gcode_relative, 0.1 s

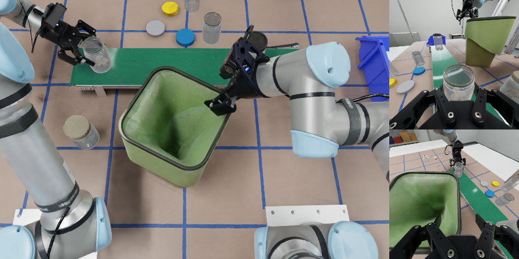R 373 -78 273, 29 55 -79, 89 -46 0, 87. L 584 269 129, -31 -84 -45, -94 34 0, 72. Camera 0 -5 926, 38 -3 -93, -2 -100 3

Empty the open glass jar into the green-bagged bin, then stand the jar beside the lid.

T1 G91 G1 X0.0 Y0.0 Z0.0 A0.0 B0.0 C0.0 S87.6
T2 G91 G1 X0.0 Y0.0 Z0.0 A0.0 B0.0 C0.0 S31.4
